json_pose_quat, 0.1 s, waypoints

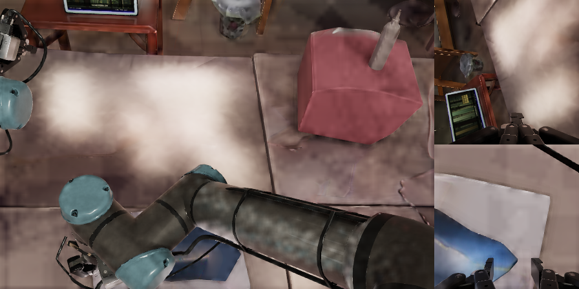R 323 154 44, 0 0 -100, -41 91 0, 51. L 709 339 298, 64 -30 -71, -65 30 -70, 0. Camera 47 31 868, 59 -12 -80, -5 -99 11
{"right": {"position": [0.323, 0.154, 0.044], "rotation": [0.002, -0.208, 0.978, -0.001], "gripper": 0.051}, "left": {"position": [0.709, 0.339, 0.298], "rotation": [0.205, -0.499, 0.779, -0.321], "gripper": 0.000}}

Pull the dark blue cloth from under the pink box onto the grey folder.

{"right": {"position": [0.323, 0.154, 0.064], "rotation": [0.001, -0.206, 0.979, 0.000], "gripper": 0.050}, "left": {"position": [0.709, 0.339, 0.299], "rotation": [0.204, -0.498, 0.779, -0.322]}}
